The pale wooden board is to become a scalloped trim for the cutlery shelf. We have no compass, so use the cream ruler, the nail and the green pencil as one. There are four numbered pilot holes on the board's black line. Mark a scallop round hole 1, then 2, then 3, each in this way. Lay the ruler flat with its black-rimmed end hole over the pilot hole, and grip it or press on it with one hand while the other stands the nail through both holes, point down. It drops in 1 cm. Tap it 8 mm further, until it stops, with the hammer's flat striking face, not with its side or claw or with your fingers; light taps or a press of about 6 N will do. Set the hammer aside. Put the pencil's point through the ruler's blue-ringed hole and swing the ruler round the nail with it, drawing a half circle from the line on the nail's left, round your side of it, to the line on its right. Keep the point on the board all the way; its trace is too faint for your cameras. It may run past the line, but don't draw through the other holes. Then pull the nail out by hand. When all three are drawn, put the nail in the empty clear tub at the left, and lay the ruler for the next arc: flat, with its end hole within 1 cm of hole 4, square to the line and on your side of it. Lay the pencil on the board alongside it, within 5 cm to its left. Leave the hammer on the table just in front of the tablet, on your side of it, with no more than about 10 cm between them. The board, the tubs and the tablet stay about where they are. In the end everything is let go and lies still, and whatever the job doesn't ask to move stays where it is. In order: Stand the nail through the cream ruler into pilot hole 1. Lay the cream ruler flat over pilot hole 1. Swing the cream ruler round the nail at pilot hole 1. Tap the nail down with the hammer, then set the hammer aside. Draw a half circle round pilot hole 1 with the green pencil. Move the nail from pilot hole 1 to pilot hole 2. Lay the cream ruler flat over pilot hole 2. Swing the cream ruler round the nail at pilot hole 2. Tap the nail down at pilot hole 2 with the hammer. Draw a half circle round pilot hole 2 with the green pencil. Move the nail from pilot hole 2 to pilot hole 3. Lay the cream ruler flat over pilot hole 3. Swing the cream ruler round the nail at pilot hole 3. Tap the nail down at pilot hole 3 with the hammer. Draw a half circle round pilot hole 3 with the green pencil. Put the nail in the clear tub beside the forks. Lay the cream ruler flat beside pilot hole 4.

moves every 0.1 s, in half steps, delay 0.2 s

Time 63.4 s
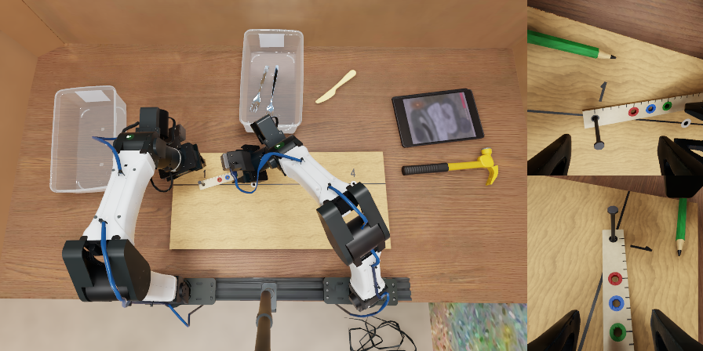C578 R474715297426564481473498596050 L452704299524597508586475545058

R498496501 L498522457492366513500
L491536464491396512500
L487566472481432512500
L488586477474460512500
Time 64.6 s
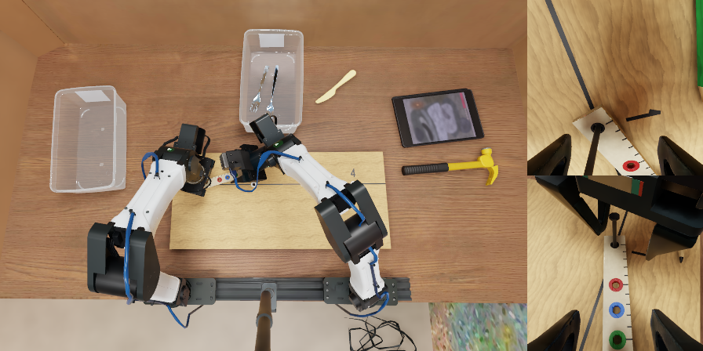C578 R473715296425563479472498596050 L453721294503600502526497596058

L496516478495500506500
L496516478495500506500
L497514480494500505500
L498508487
L498504494
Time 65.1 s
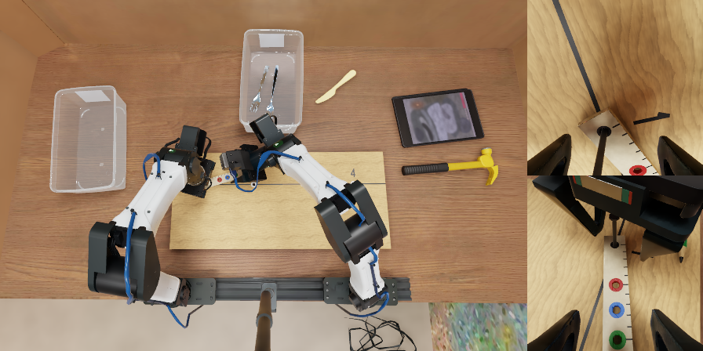C578 R473715296425563479472498596050 L453723293502600500527499596058

L498504494
L499502496
L499502496
hold
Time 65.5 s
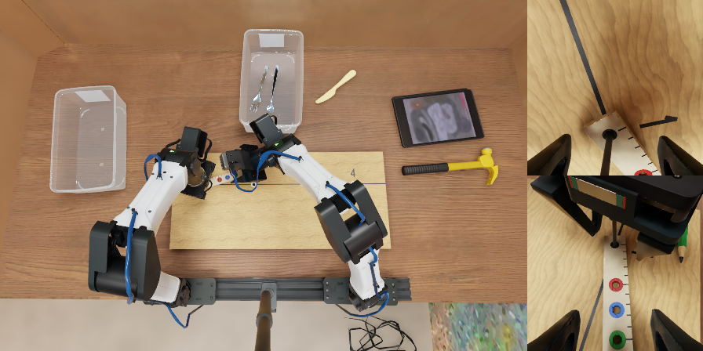C578 R473715296425563479472498596050 L453723292501600500526500596058

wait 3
R502510503 L498500501
R503520508 L497500500
R503540508 L494500499500498500460
R502552509500498500500 L495500496499498498460
R505554504498498497500 L493498498500500500464
R506552501495500496500 L494498499500500500481
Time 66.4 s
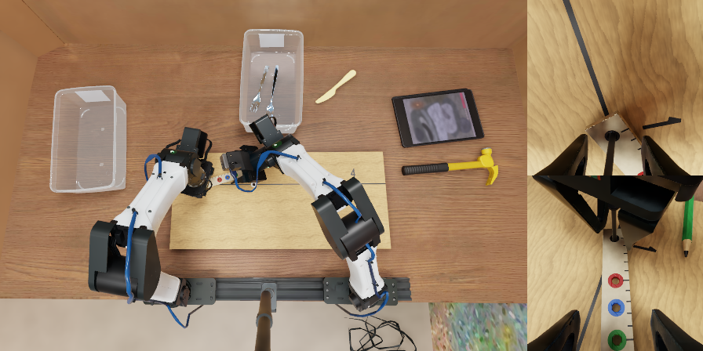C578 R473720297426563478471499596050 L453723292501600499526501596019

R504538502496500498500 L494498499
R506540498496500495500 L494498499
R509540496495502494460 L494496499
R511542494496502491460 L494494499
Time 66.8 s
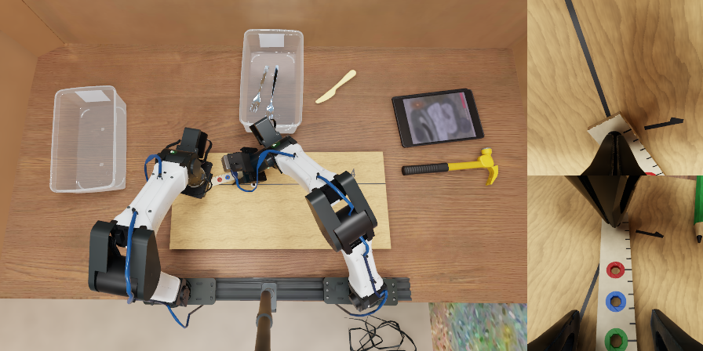C578 R473724297425562476470501595050 L453723292501600499526501596003

R513536490493502490471 L497468500
R511530492496502491475 L497440500
R509514496500502493475 L497406500
R509498498501504494475 L498382501
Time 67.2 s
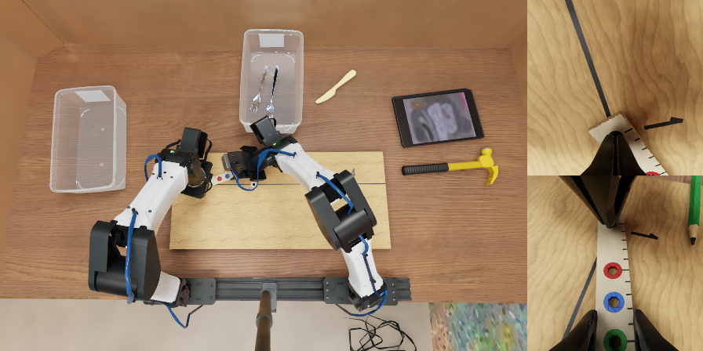C578 R473724298425561476470500595026 L453722291501600498526502596003

R522484496502508493490 L499400508508500497497
R534466492502514493490 L504426532518500497497
R574466475501526492490 L520454527516500495497
R601466465501538492490 L536468521514500495497
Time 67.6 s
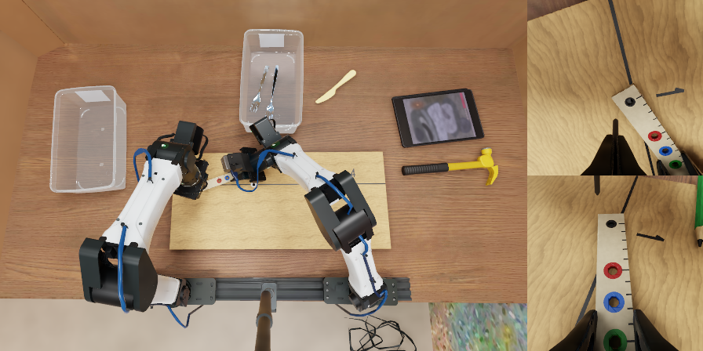C578 R473724296425562476470501595026 L452710288499600493526507596003

R624474452498548494490 L576472518515500494497
R631484445496554495490 L613476518517498492497
R632494439492560496490 L641480515518496491497
R632498439489562496490 L650486518519492488497
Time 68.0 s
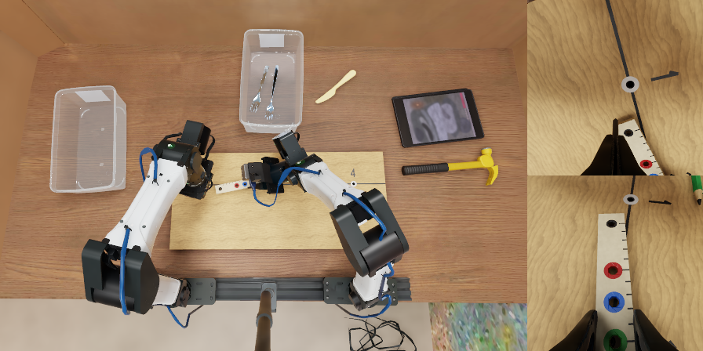C578 R489722290424564491487498599026 L458709288499600494529506596003

R604498452490552497490 L631490515513488490497
R579498466492542499490 L607494513510486493497
R543498480494526499490 L568490517510486493497
R523498488496516501490 L542486519510490493497
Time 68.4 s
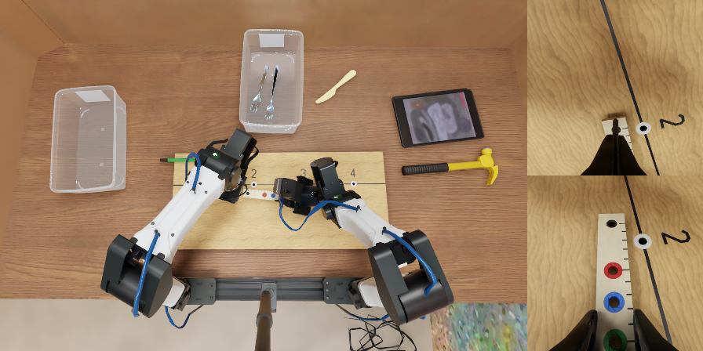C578 R510721281426566512517500599026 L481710287501600500531500595003

R510496493498510501490 L523482520508492494497
R510496493498508501490 L521482522508496494497
R508496491498506501490 L520482523508496494497
R507494492 L518484521508498494497
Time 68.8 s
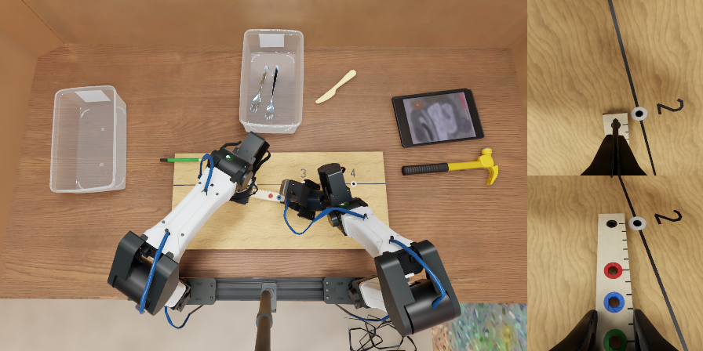C578 R512722280427567514521502598026 L484710287502600501527499596003

R504494495 L520484520506498495497
R503496498 L519484518506500495497
L515488514506500495497
L508494507
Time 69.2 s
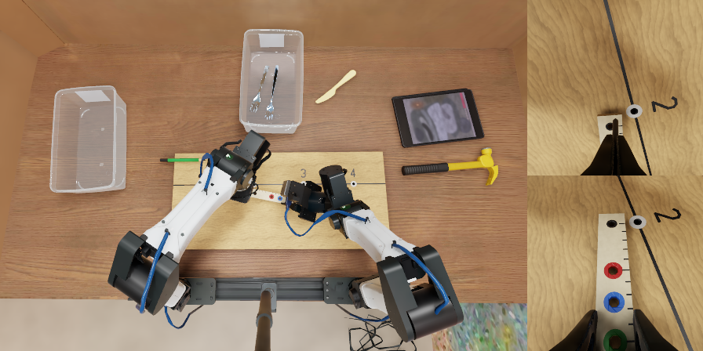C578 R513721279427566516523503597026 L485709289503600503526497596003

L505496504
L504496502
L503498500
hold
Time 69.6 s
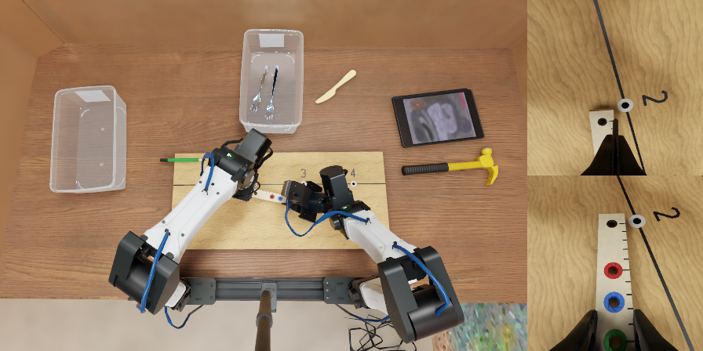C578 R513721279427566516524503597026 L486708289504600504526495596003

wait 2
R498502504501500502490
R496504508502502503490
R493510518501504504490 L504502502
R493520520499506506490 L508506504
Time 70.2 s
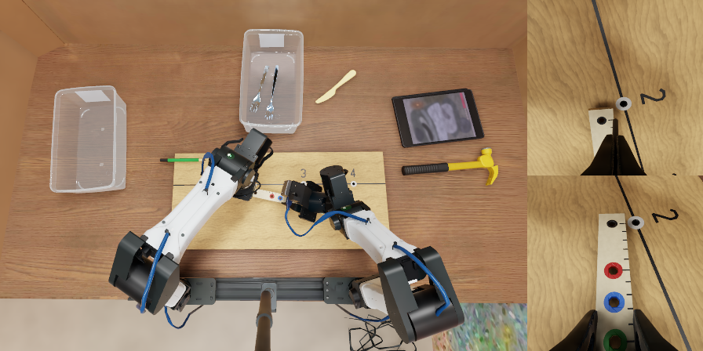C578 R512720280426565518524500597026 L486708290504600504526495596003

R492530519496506505490 L516518508
R491532512492506503490 L522530513502500499497
R494530502491504502490 L520538513
R496524498490502500490 L513540508497498502497
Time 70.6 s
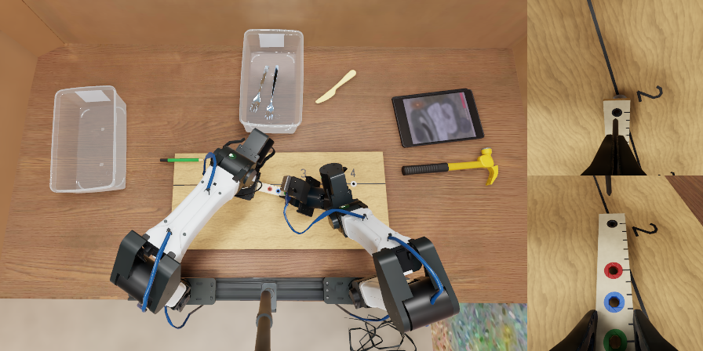C578 R511721285424561523526496596026 L488709291505600506526493596003

R498520494492500499490 L503532500494498505497
R498518494492500499490 L500526497494498505497
R498516494494500499490 L499512498
R498516494494500499490 L500506500
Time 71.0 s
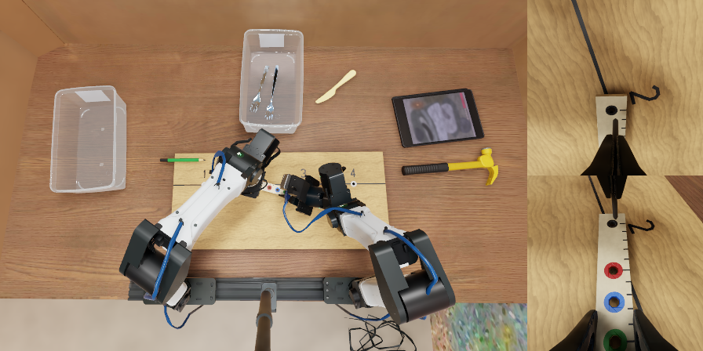C578 R511722285424561524528498596026 L491714292505600505526494596003

R498516494493500498490 L498506501
R498514494494500499490 L498506501
R500508497 L498506501
R499504498 L498504501
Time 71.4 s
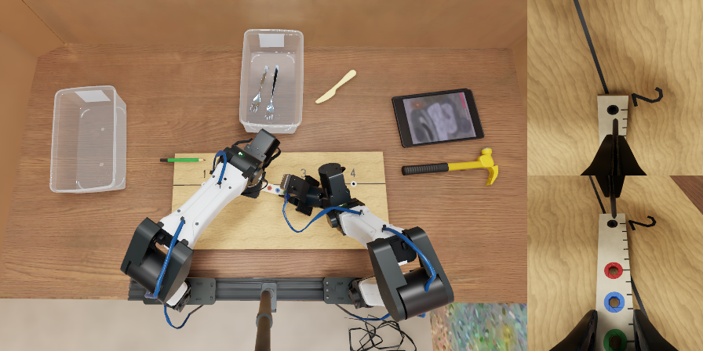C578 R511724285425562523528499596026 L491715292504600505526494596003

hold
hold
hold
hold
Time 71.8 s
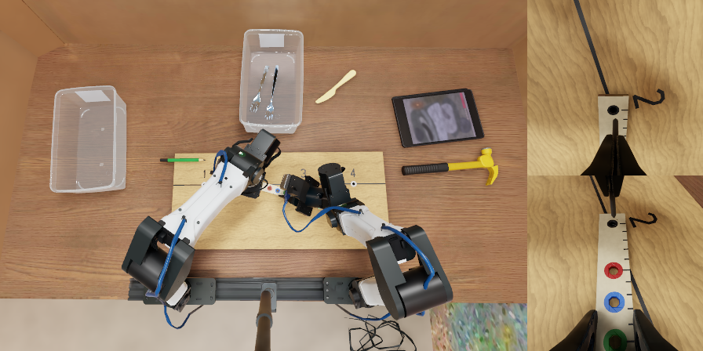C578 R511724285425562523529500596026 L491715292504600504526495596003

hold
L499510498498500501497
L496518495495500504497
L495528494494500505497
L494532492492500506497
L494532492492500506497
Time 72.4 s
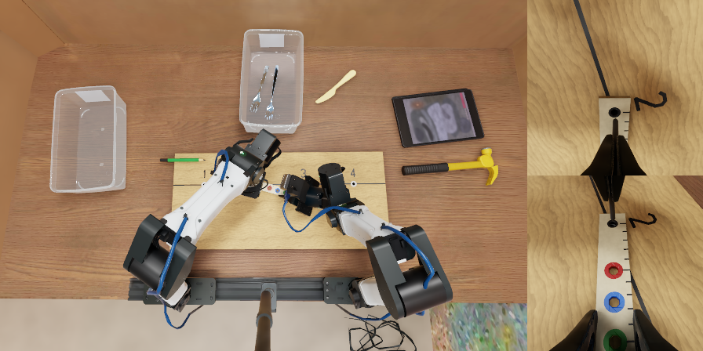C578 R511724285425562523529500596026 L490717292503600502526497597003

L494532489489500506497
L497520492492500503497
L498512494496500501497
L498510494497500500497
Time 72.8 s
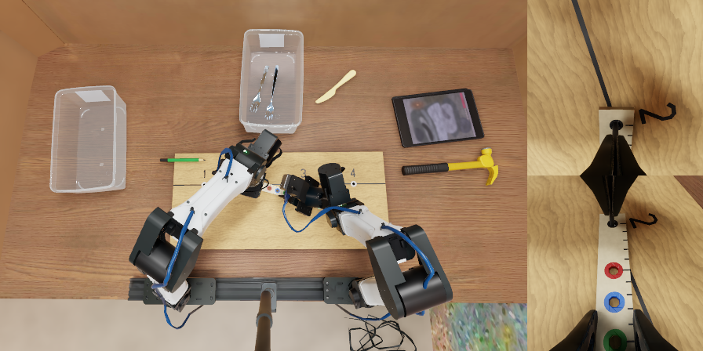C578 R511724285424562523529500596026 L490720292501600500526499597003

L499506496499500498497
L499506496
L499506496
L499508496
L499506496
L499506496
L499506496
L499506496
L498506494
L498506494
L498506494500500500540
L496506495500500500540
L493504490497500502524
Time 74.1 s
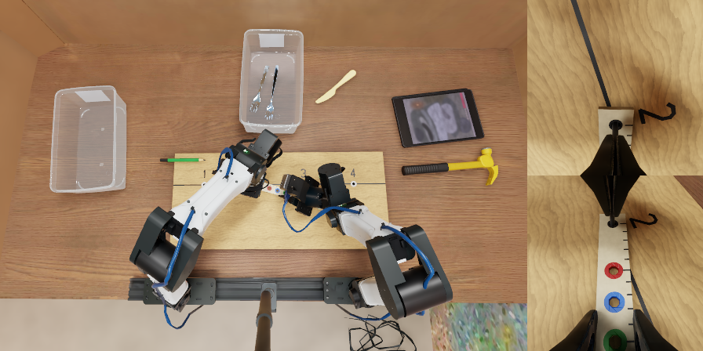C578 R511724285424561523529500596026 L491720293502600502526498597020

L497500492
L498498494
L498498497
L498498497
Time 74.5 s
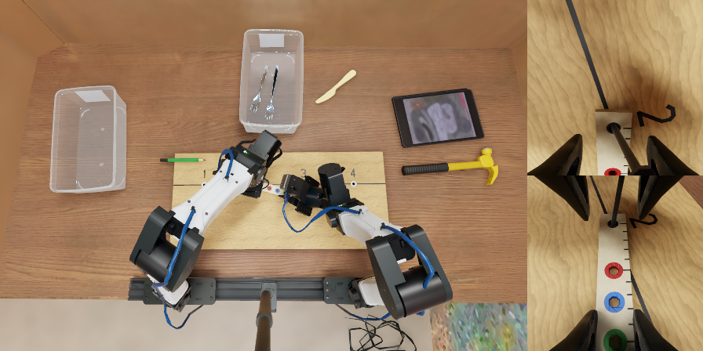C578 R511724285424561523529500596026 L491721292502600501526498597043

hold
L499500498
R503500500499500498525 L500508500
R506498501499500498525 L501516502498502501500
R526480501498506497520 L501526502497502502500
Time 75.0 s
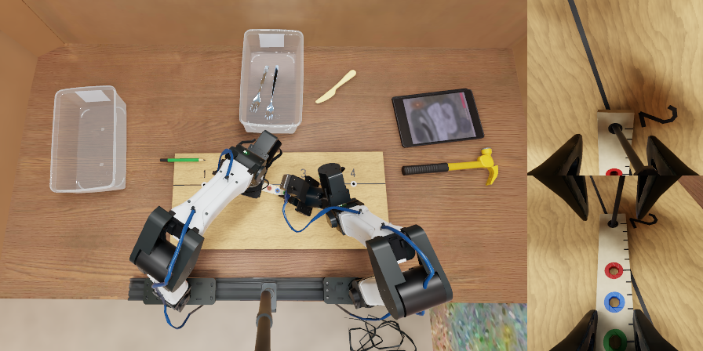C578 R511724285424561522528500596029 L490721292501600501526499597043

R549464506499514496500 L501536502494502505500
R596452518495540494500 L500542500494502505500
R630446533491564492500 L500538500494502505500
R656450548488588491500 L501530502
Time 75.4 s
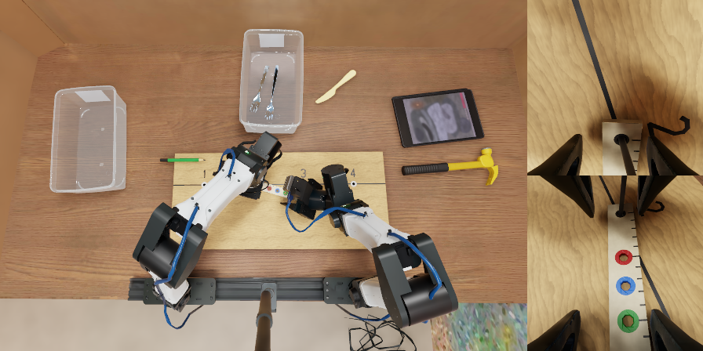C578 R517723281428566521535509593049 L490725291499600497526503597043

R669462556484604492500 L501532502495502504500
R681478552478616494500 L502526503497502502477
R685484547476620498500 L504522505498502501477
R689482546480622500500 L503514500497510500489
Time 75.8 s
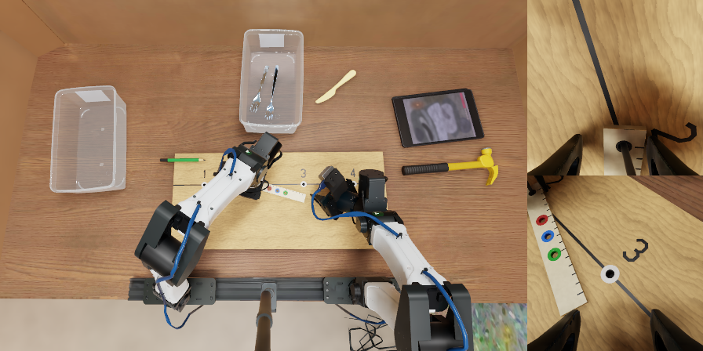C578 R543719287449574544577516562049 L490725292499600499526501597032

R692478546483622500500 L503508500497518500495
R697466553489620498500 L501508502498554501495
R701462559492620499500 L501506502497586500495
R703464555496618498500 L501506502497620500505
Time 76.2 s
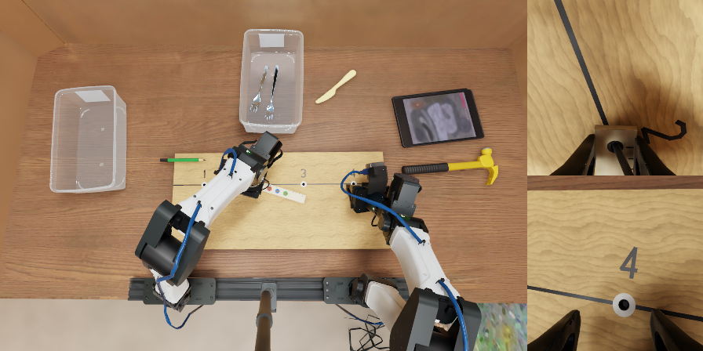C578 R568721290478582553597521509049 L490725292499600499530501595025

R705466551499616498500 L501506502497642500500
R707464547502614496500 L502506503499654498500
R709462543505614494500 L502506503500660500500
R710460540510610490500 L501506504500664500500
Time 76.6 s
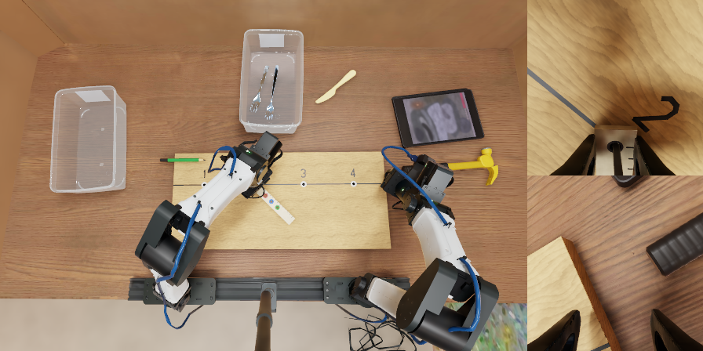C578 R600721297511587548581519445049 L490725291499600498581502559025

R709458536512610489500 L501504504500664500500
R697458530513600488500 L501504504500666500500
R686456528515594484500 L501504504500666500500
R640456520515570484500 L501504504500668500500
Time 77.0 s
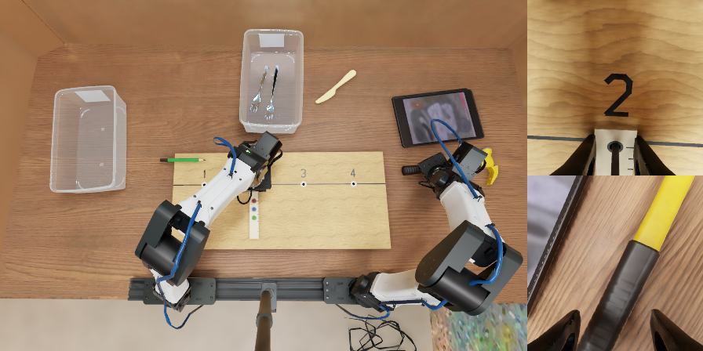C578 R630722304535588533542517411049 L491725291499600498599501484025

R601456512514550485500 L501504504500668500500
R564458505510530487500 L501502504500666500500
R548458507509518488500 L502502506500666500500
R539460506507512490500 L502502506499646498500
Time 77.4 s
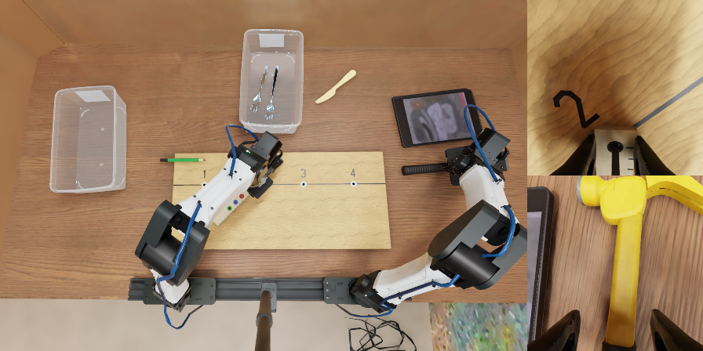C578 R643721306545586524518518403049 L490725290498600499565500424025

R535462506507508490500 L502502506499626498500
R533462508507506490500 L502502506500588500500
R533464508507506490500 L502502506500556500500
R529468506506504491500 L502502506500530500500
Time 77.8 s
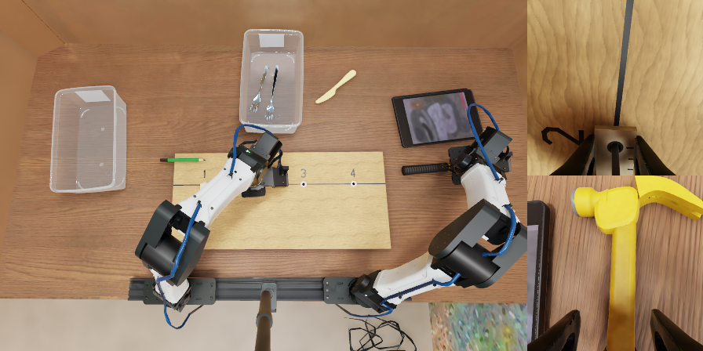C578 R645720306547585523513519403049 L490725290498600499498499400025

R518478504502502493500 L502502506500518500500
R508486504 L502502506500510500500
R504490505 L502502506500506500500
R502494503 L502502506
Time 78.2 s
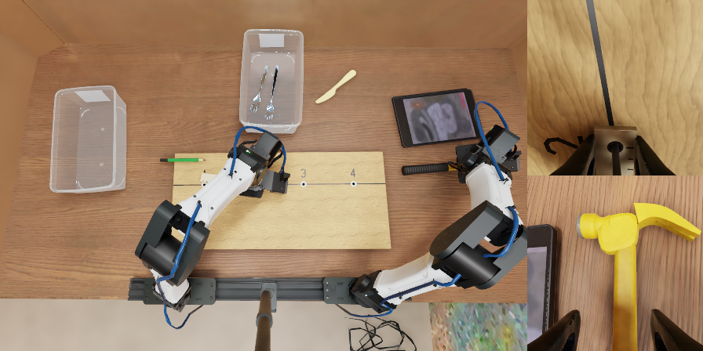C578 R648717306551583523512520403049 L490725290498600499486499401025

R500494503 L502502506
L502502506
L501502504
L502502503
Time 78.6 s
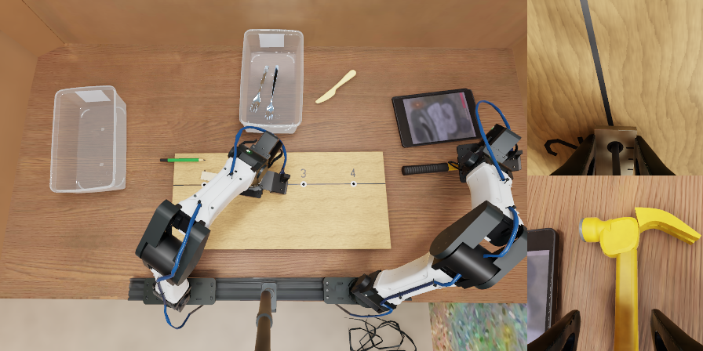C578 R649717306551583523512520403049 L490725290498600499484498401025

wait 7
R501506502 L501500502
R504514502 L501498502
R504536502498502504500 L502488503503500498514
R502564496495502506500 L502480506505500496509
R501582494492504509500 L500446507511498492500
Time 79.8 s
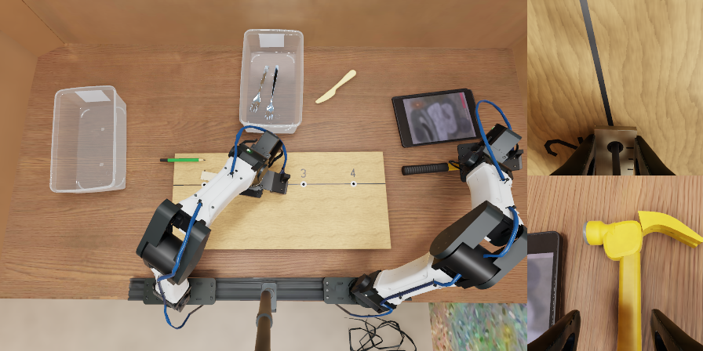C578 R649716307552582525512521403049 L489725290498600498484498401030

R497592490488504511500 L499414508518498487500
R494586485488504511500 L479388516518496477500
R492576486490504510500 L457374520514494469500
R494560485492504509500 L412414533499490456500
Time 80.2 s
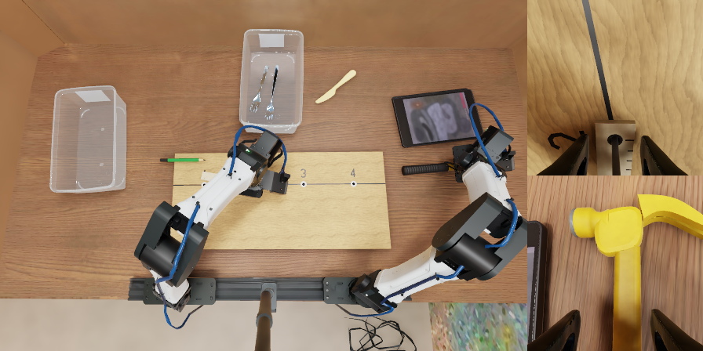C578 R649726307550584522512518402049 L489719291501600501485501401035

R492554486492504509500 L386458541484492445500
R493542488495504506460 L367490542481492432500
R493540488495504506460 L372504543490494420500
R494532489496504505472 L390506547507496415500
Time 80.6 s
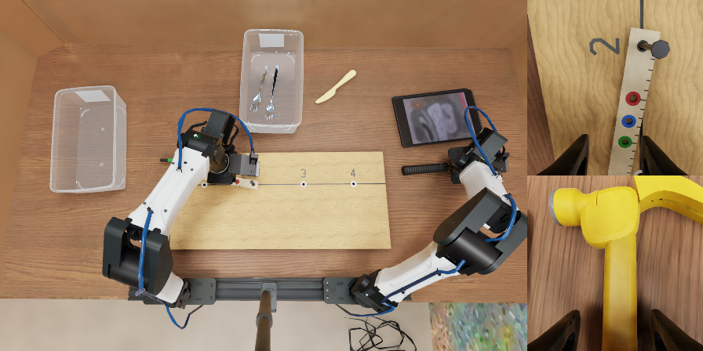C578 R649729307549585520511517402038 L470712298519598498498498400035

R494524492498502504478 L401500549521494414500
R495512494498502504478 L435486543527498430500
R495498494498502504478 L463478538531500444500
R489464496 L496470528528504464500
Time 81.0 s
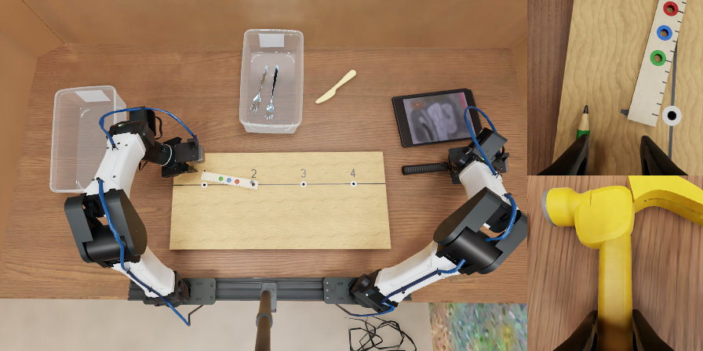C578 R649729307549585520511516402023 L443719304557582500511492401035

R483432498501500504490 L512466519522506479500
R457396502506484498490 L515468514515504486500
R436368511511468492490 L511472512511502492500
R394356519517434482490 L509476508510502493500
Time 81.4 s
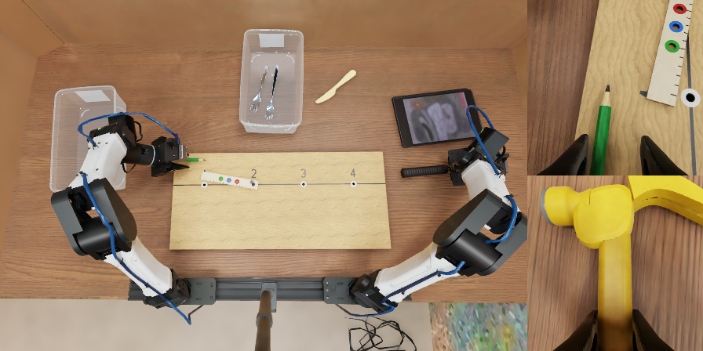C578 R646727303545588514511510401023 L442718307567574506509499400035

R359366518518406477490 L508478507508500494500
R338396511513384470490 L505480506506500495500
R330420507510374463490 L504484505
R328436506509370456490 L501486504
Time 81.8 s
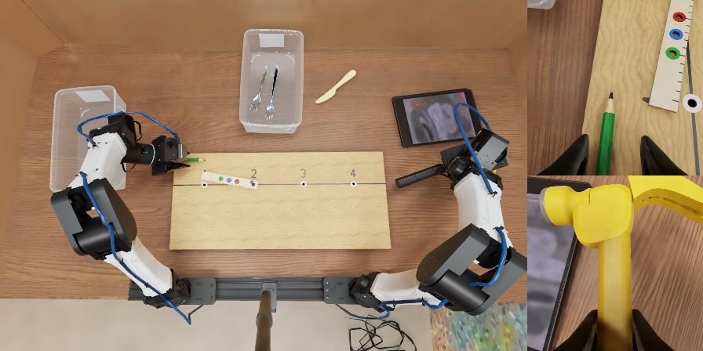C578 R628706304544581540549516414023 L443717307569572507509501400035

R326440508515370449490 L500488503
R327442509520370443490 L498490501
R328444506523372438490 L498490501
R326448505528374434490 L498492501
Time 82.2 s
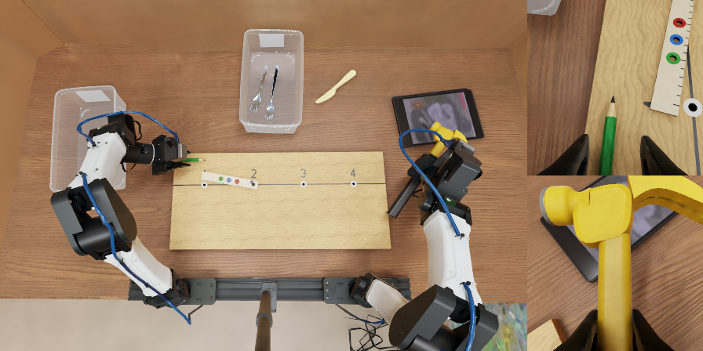C578 R603697304527569567592501461023 L443716308570571507509501400035

R327452502534376432490 L500492500
R327456499542380429490 L500496500
R326460495546384428490
R327464489553386428490
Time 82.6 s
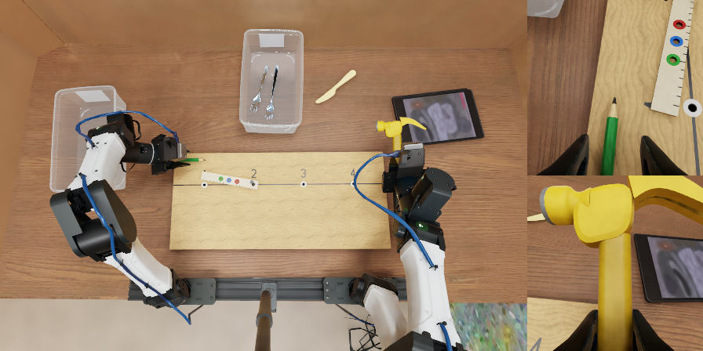C578 R578690305500551586593469518023 L443715308570571508509503400035

R329466485558390427490
R331470481565394429490
R329478478570396430490
R329494475573400433490
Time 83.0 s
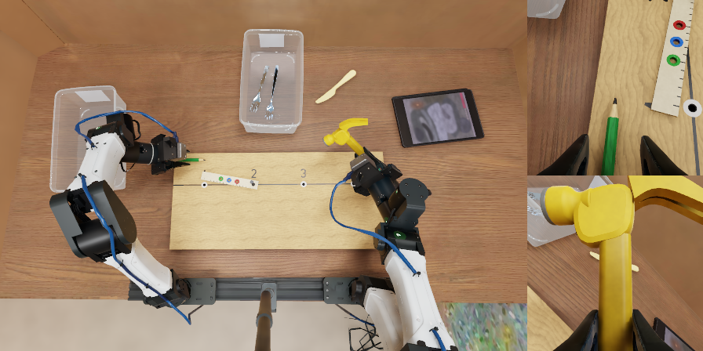C578 R557685306471533590561435544023 L443715308570571508509503400035

R330508470573404438490
R330520467564412452490
R332524466555420464490
R364514472537438480490
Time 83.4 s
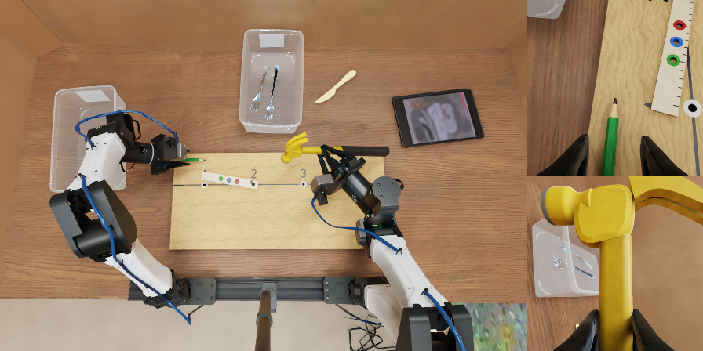C578 R531683306437516576515406532023 L443715308570571508509503400035

R398494484528454491490
R444472495523474498490
R469468498518484501490
R483470498514488502490
